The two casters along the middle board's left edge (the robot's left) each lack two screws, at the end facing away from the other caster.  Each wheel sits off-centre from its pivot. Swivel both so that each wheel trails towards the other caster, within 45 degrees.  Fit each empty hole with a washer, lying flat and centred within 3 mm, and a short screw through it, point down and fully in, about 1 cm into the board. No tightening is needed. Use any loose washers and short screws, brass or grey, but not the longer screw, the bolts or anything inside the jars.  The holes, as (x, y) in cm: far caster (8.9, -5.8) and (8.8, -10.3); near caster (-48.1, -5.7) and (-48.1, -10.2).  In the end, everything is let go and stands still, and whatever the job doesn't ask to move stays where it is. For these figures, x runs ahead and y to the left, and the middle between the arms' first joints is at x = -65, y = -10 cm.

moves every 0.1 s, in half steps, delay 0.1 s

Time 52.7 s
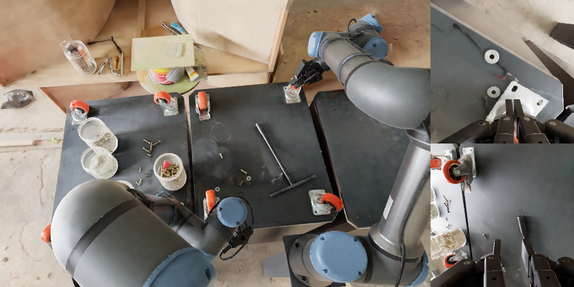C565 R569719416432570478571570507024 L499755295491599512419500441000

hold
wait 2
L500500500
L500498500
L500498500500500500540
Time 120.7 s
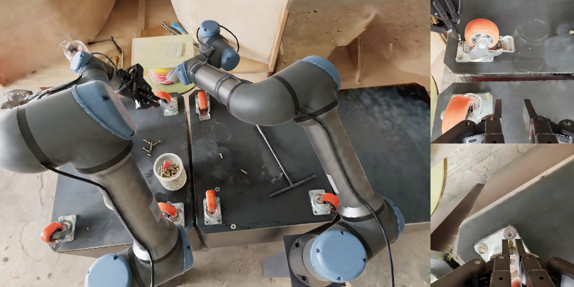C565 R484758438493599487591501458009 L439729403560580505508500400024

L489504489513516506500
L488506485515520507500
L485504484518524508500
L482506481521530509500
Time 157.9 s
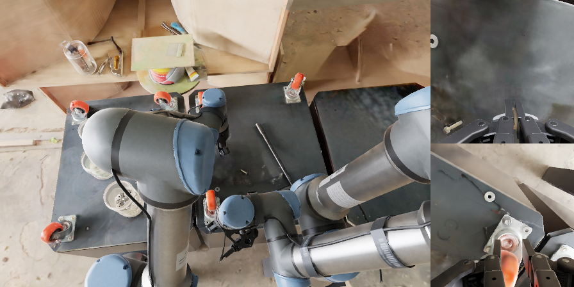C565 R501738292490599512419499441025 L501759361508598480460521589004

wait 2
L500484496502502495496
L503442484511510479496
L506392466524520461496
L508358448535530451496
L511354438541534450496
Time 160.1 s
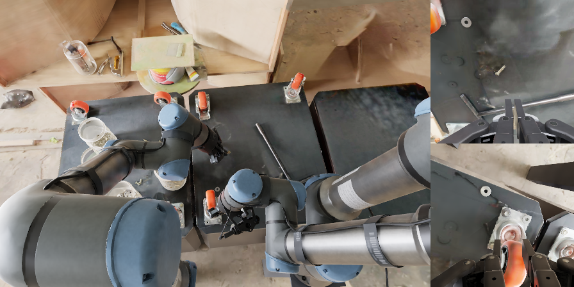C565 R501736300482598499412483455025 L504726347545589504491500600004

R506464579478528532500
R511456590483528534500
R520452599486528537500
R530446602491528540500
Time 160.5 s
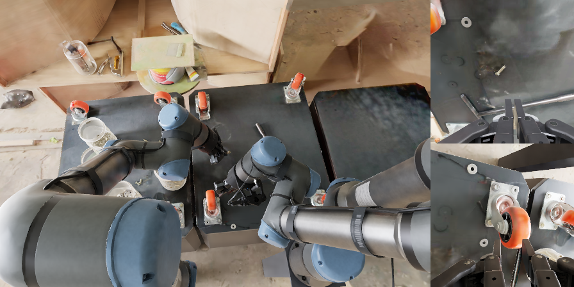C565 R503728317458591491412458477025 L504726347545589504491500600004

R541444602498526539500
R548444597503524535500
R553448589506520532500
R553452578508518527500
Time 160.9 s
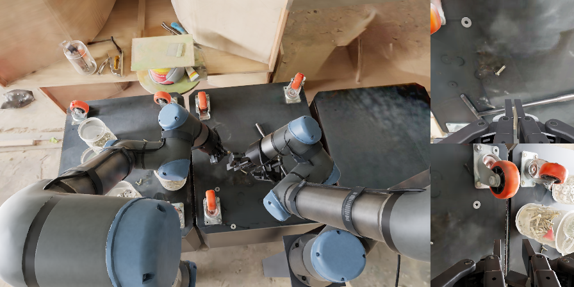C565 R511717336438578499422438490025 L504726347545589504491500600004

R549458563508516522500
R541468546508512516500
R528480528504506511500
R513492512
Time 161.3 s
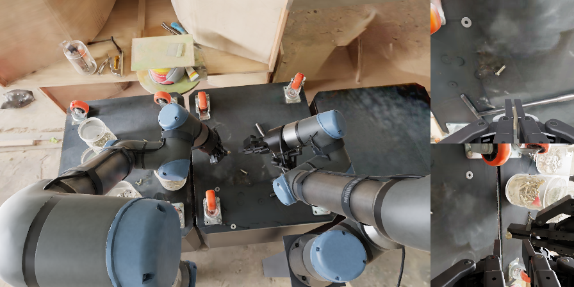C565 R518711345429570508429430492025 L504726347545589504491500600004

R503498503
hold
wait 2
R492508501
R485514501
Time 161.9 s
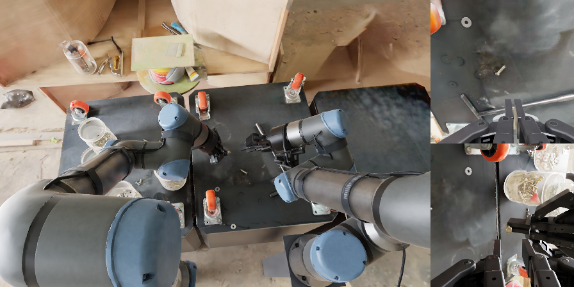C565 R518711346429569508430429492025 L504726347545589504491500600004

R479520501
R479520501
R479522501
R479522501
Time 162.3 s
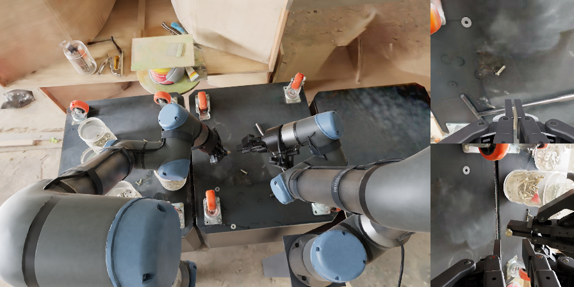C565 R515715346429569508430429492025 L504726347545589504491500600004

R479520501
R479520501
R479520501
R479520501
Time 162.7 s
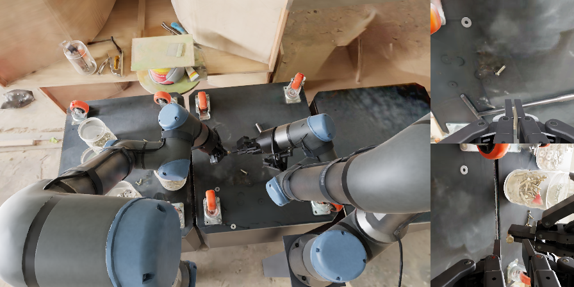C565 R511718346429570508430429493025 L504726347545589504491500600004

R479520501
R480520503
R482516503
R486512503
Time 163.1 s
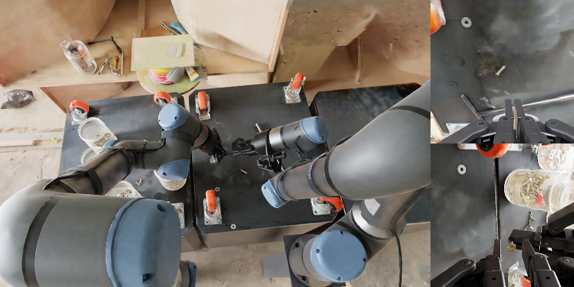C565 R507722347429570508430429493025 L504726347545589504491500600004

R492506501
R496504501
hold
R496502501
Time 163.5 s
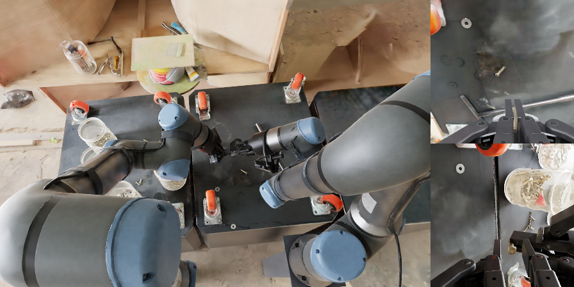C565 R506723347429570508430429493025 L503726347544590504491500600004

R498502501500500500475
R498502501500500500475
R498502501500500500476 L504498500
R497500499500500500491
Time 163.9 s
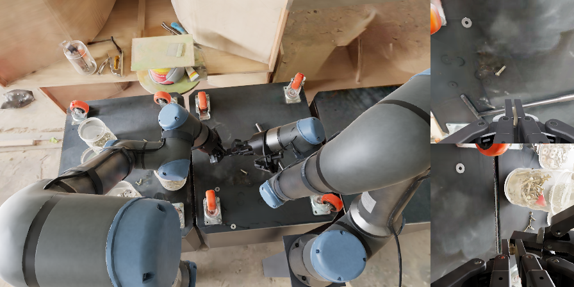C565 R506723347429569508430429493009 L504726347544589504491500600004

R497500499500500500492
R498500501500500500492
L503498501500500500520
L503498501500500500520
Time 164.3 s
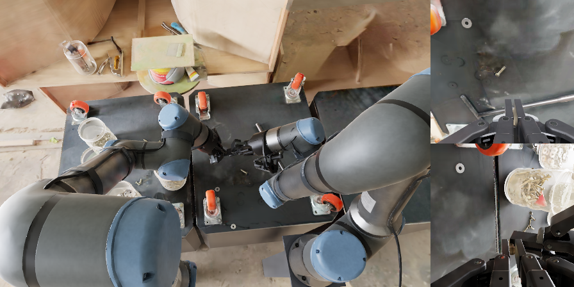C565 R506723347429570509430429493009 L503726347544590504491500600004

R500498500 L503498501500500500520
R499500498 L501498502501500497508
hold
hold
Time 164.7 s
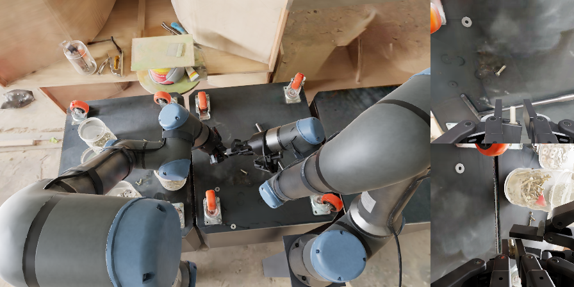C565 R506723347428569509430429493009 L504726347545589504491500600024

L497496499
L496492500
R504496500 L489482500
R506492500 L487474499
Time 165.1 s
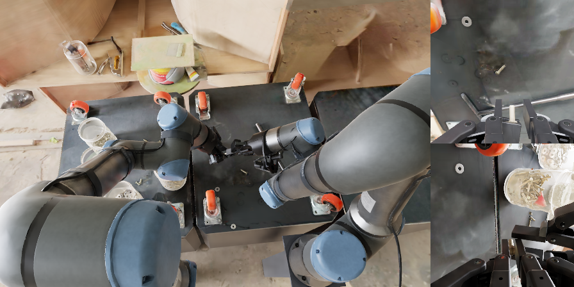C565 R506723347429569508430429493009 L503725347545589504491500600024

R515484499 L485468499
R518480497 L485470501
R523478498 L485470501
R521478499 L485470501
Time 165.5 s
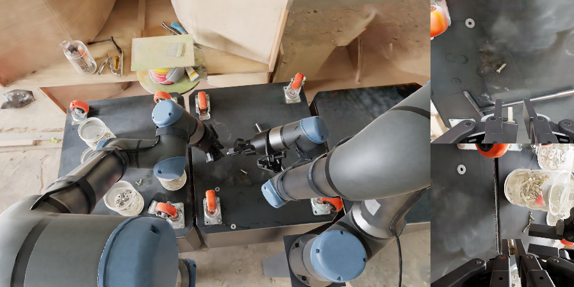C565 R509721346429570508430429493009 L501720346545589504491500600024

R521480499 L490480502
R519480499 L494492502
R515484499
R513486499
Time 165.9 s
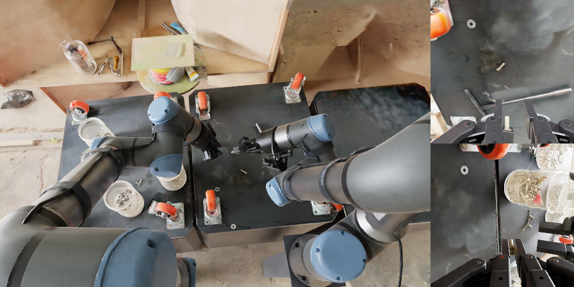C565 R512717346429570508430429493009 L499717346545589504491500600024

R512488498
R513488499
R510488498
R509490501
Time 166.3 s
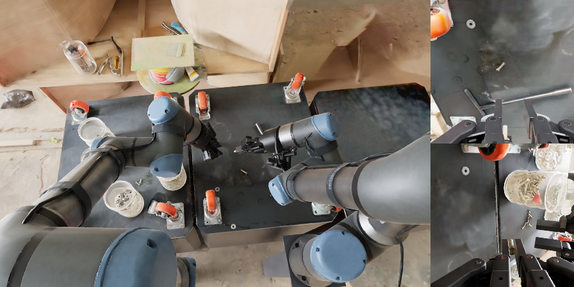C565 R515715346429570508430429493009 L499717346545589504491500600024

R508490499
R508490499
R506490500
R506492500
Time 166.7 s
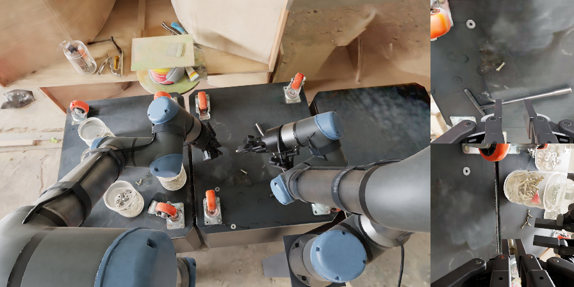C565 R516714345429570508430429493009 L499717346545589504491500600024

R506492500
R504492500
R504494500
R504496500
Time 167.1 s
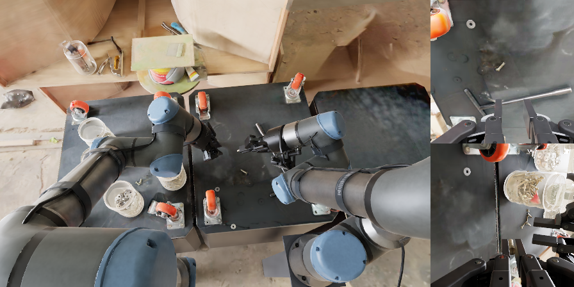C565 R517713345429570508430429493009 L499717346545589504491500600024

R505494502
R504494500
R504494500
R504494500
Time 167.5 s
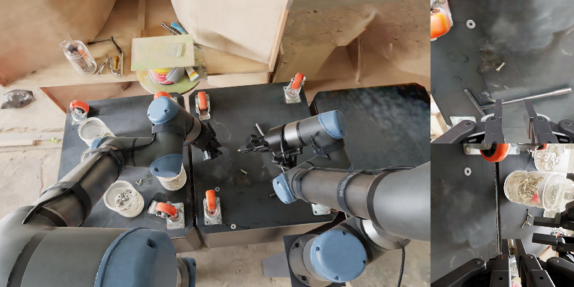C565 R517712345429570508430429493009 L499717346545589504491500600024

R504494500
R504494500
R503494501
R504494500
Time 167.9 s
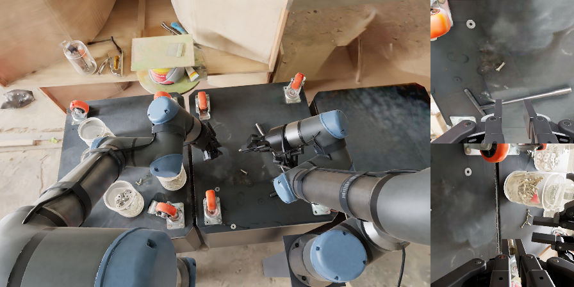C565 R518712345429570508430429493009 L499717346545589504491500600024

R504494500
R503494501
hold
hold
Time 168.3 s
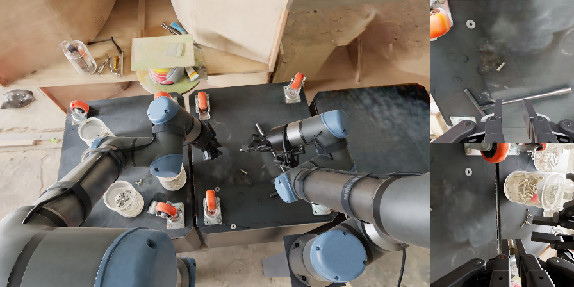C565 R519711345429570508430429493009 L499717346545589504491500600024

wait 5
R497502497499500498492
R488506485492502497492
R476512471486502490492
R463520452477504485492
R455524438473504480492
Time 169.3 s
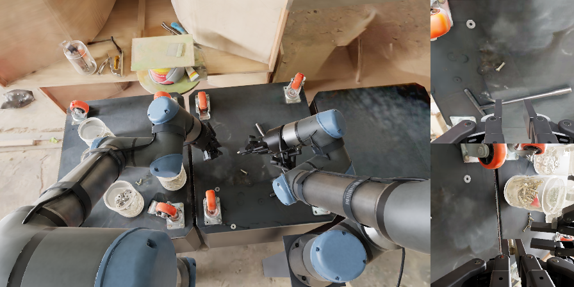C565 R516712342431572505427431498009 L499717346545589504491500600024

R454528423469506475492
R459530413470508471492
R464532405472510466492
R471532400475512462492
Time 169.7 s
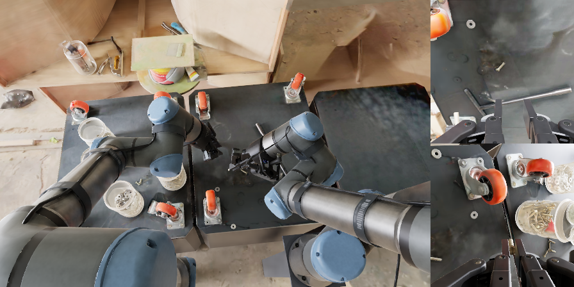C565 R508717328444582493418445513009 L499717346545589504491500600024

R481530400480512458492
R492528405486514458492
R503526411493514460492
R508522420499514464492
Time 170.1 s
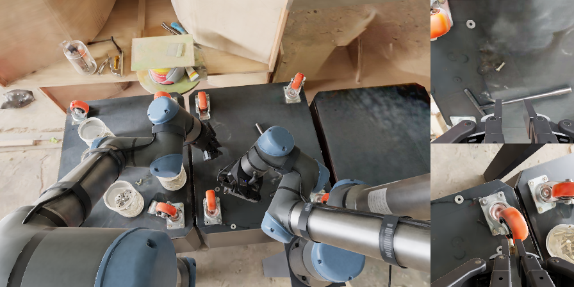C565 R504722310466593486408470526009 L499717346545589504491500600024

R514518430505512468492
R517512444509510473492
R517510455510508477492
R515508466510508481492
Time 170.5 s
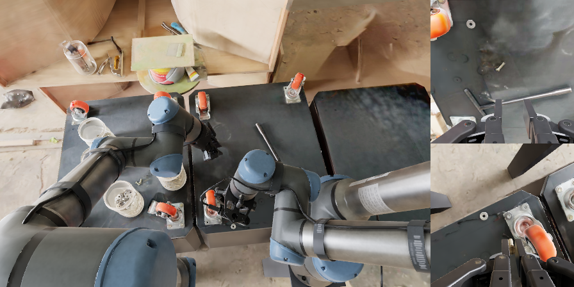C565 R507725298484598491406488533009 L499717346545589504491500600024

R512506476508506488492
R508502488506504493492
R505502496
hold
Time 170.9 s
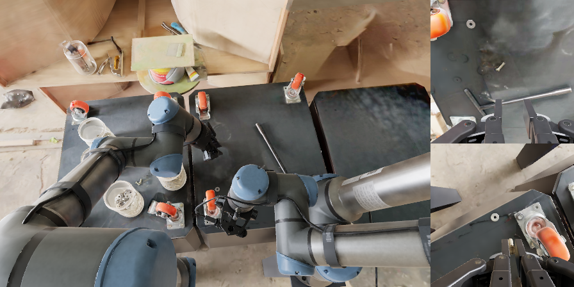C565 R509726294491600496407493536009 L499717346545589504491500600024

hold
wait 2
R496504500
R484512502503500497492
R467526504506502493492
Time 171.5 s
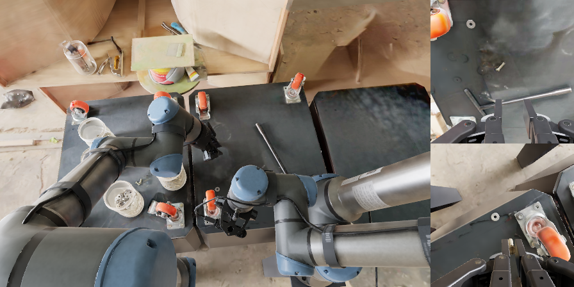C565 R508726294491600497407493536009 L499717346545589504491500600024

R450540504509504490492
R441556503511506489492
R437570503511506489492
R436580501514506491492
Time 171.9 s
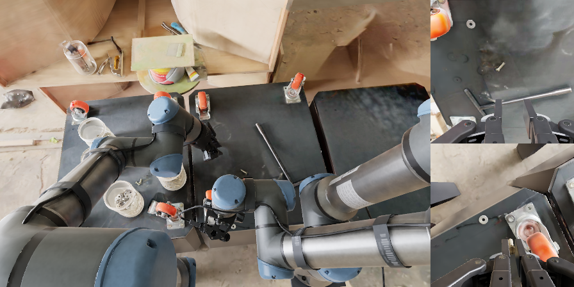C565 R500734294497600502407496538009 L499717346545589504491500600024

R442586499514506491492
R450586498514506492492
R461582498512504493492
R471566498511502494492
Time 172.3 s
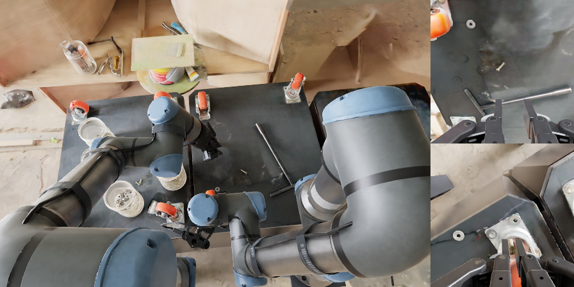C565 R489752294503599512409498541009 L499717346545589504491500600024

R484542497507502495492
R494518500
R497504499
hold
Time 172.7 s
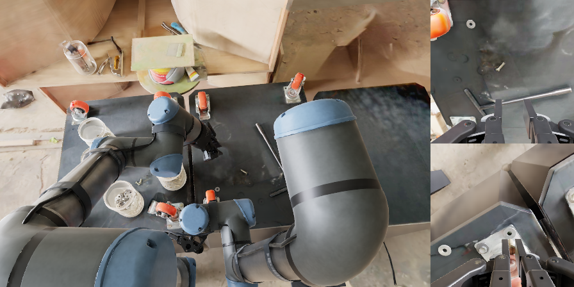C565 R487757294506599515409499542009 L499717346545589504491500600024

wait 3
R500510500
R500520500
R500524500
R502518499
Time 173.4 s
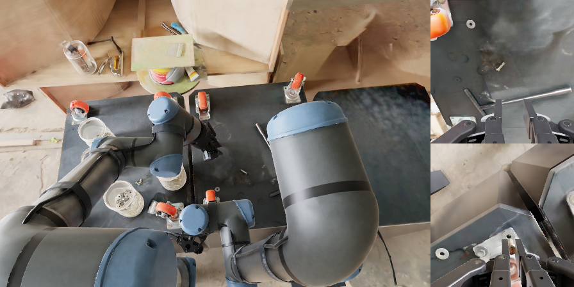C565 R486759294505599515409499542009 L499717346545589504491500600024

R502510499
R502506499
hold
hold
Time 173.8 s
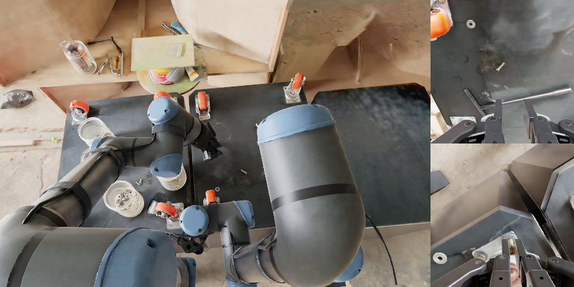C565 R486761294505599515409499542009 L499717346545589504491500600024

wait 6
R500502500
R500502500
R501504502
R501504502
R501506502
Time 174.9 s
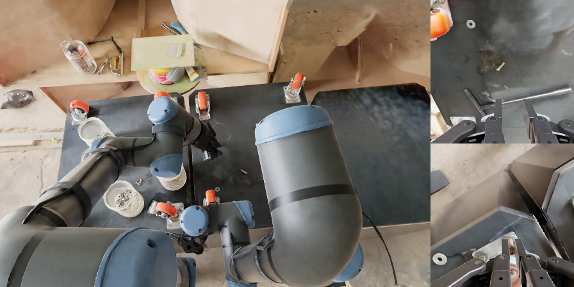C565 R487762294505599515409499542009 L499717346545589504491500600024

R500506500
R500508500
R501510502
R500500500
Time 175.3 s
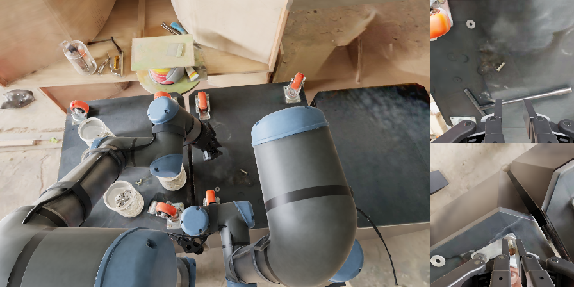C565 R486761294505599515409498542009 L499717346545589504491500600024

R500500500
R502480499
R498486501
R497490499
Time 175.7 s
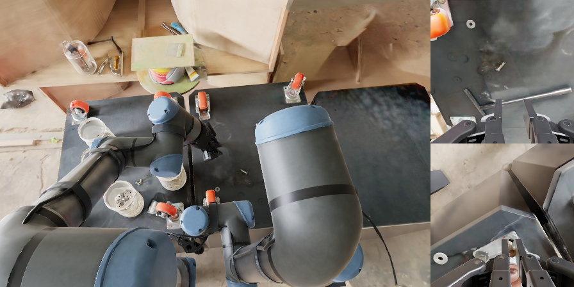C565 R487761294506599515409499542009 L499717346545589504491500600024

hold
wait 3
R498494501
R498490501
R500482500
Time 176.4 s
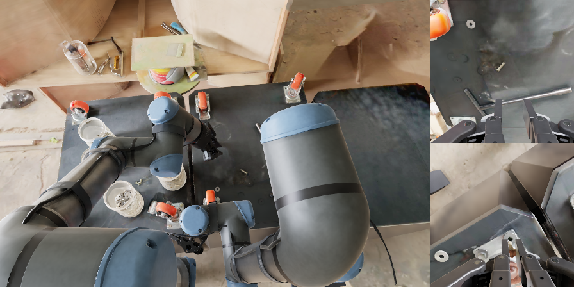C565 R487760294506599515409499542009 L499717346545589504491500600024

R500478500
R500484500
R500494500
hold
